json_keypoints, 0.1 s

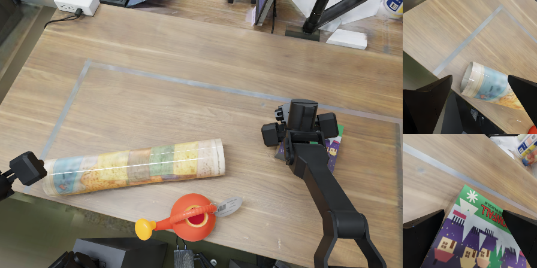R 513 -215 58, 68 -19 -70, 21 -87 44, 86. L 193 424 162, 54 12 -83, 59 -76 28, 86. Camera 153 -17 765, 35 9 -93, 23 -97 -1
{"right": {"points": [430.9, -192.0, 142.5, 501.9, -169.0, 34.6, 523.7, -261.7, 81.3]}, "left": {"points": [127.9, 409.2, 261.1, 224.7, 384.0, 176.2, 161.9, 464.2, 147.0]}}

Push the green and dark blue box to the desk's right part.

{"right": {"points": [423.7, -225.7, 142.4, 494.9, -203.1, 34.5, 516.2, -295.8, 81.3]}, "left": {"points": [128.0, 409.2, 261.1, 224.7, 383.9, 176.1, 161.9, 464.2, 146.9]}}
